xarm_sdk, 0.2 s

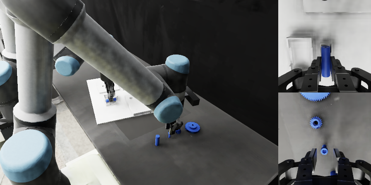R 484 -280 56, 0 0 -100, -31 -95 0, 27. L 400 47 49, 0 0 -100, -31 -95 0, 14. Camera 19 -702 660, 49 66 -57, 81 -59 0
right.set_servo_cartesian([484.1, -279.8, 56.0, 179.9, 0.1, -18.1])
right.set_gripper_position(267)
left.set_servo_cartesian([400.2, 47.4, 49.4, -179.8, 0.0, -18.2])
left.set_gripper_position(136)

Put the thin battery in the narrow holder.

right.set_servo_cartesian([484.1, -279.8, 56.0, 179.9, 0.0, -18.1])
right.set_gripper_position(266)
left.set_servo_cartesian([400.2, 47.3, 47.2, -179.8, 0.0, -18.3])
left.set_gripper_position(0)
